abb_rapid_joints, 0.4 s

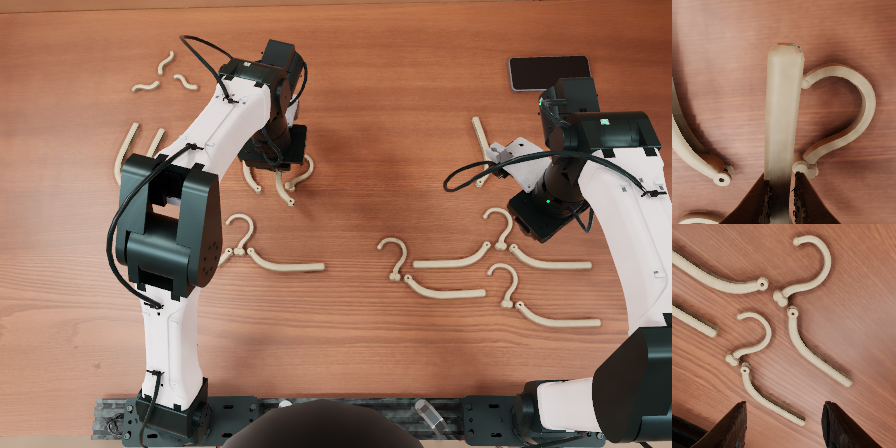R joints 2 90 74 -75 2 -35, 268 -250 163, -2 -4 -100, 60 -80 2, 38. L joints -17 128 100 -63 0 -11, 408 132 51, -2 0 -100, -9 -100 0, 11. Camera 13 11 930, 31 3 -95, 0 -100 -3
T_ROB_R: MoveAbsJ [1.9,90.0,74.2,-75.3,2.5,-35.3], vmax, fine, tool0;
T_ROB_R: g_MoveTo 38.1;
T_ROB_L: MoveAbsJ [-17.1,128.1,100.3,-63.0,-0.5,-11.3], vmax, fine, tool0;
T_ROB_L: g_MoveTo 11.0;

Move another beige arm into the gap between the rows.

T_ROB_R: MoveAbsJ [1.5,89.6,75.6,-76.2,0.2,-34.2], vmax, fine, tool0;
T_ROB_R: g_MoveTo 39.1;
T_ROB_L: MoveAbsJ [-25.1,130.4,107.3,-64.7,-0.2,-27.2], vmax, fine, tool0;
T_ROB_L: g_MoveTo 0.0;
